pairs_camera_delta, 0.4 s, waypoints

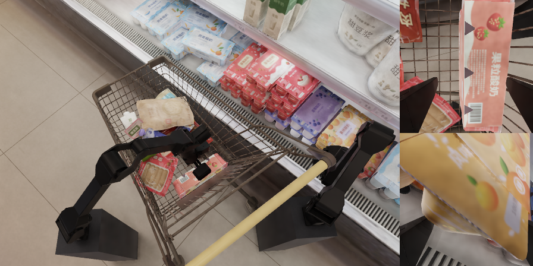R 596 111 1214, 56 -22 80, 82 -2 -58, 86. L -21 130 1167, 20 45 87, 58 66 -48, 82. Camera 1206, 0 -44 -90

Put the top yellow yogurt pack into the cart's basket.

R: position x=+8 y=-12 z=-8 rotation rx=+1.9 ry=+1.6 rz=-1.5 grip=-1 | L: position x=+0 y=+0 z=+0 rotation rx=-0.2 ry=-0.1 rz=+0.2 grip=+1
